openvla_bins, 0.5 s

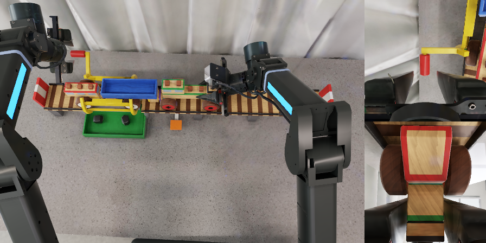R 53 -88 789, -86 14 48, -2 95 -32, 31. L -319 -196 770, 4 -18 98, -2 98 18, 39. Camera 845, -1 -33 -94

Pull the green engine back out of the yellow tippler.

174 129 127 128 128 128 1 128 128 128 128 128 128 120
